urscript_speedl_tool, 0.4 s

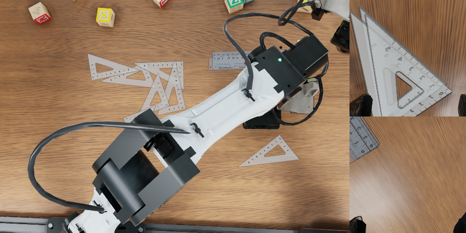R 248 761 254, -1 100 1, 51 -1 86, 72. L 76 829 133, -2 100 0, 0 0 -100, 66. Camera 851, -11 99 13, 99 11 0

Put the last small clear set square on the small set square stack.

speedl(in_tool([0.005, -0.006, -0.001, 0.00, 0.00, 0.02]), a=5) # right
rq_move(75) # right
speedl(in_tool([-0.062, 0.014, -0.090, 0.00, 0.00, -0.22]), a=5) # left
rq_move(75) # left
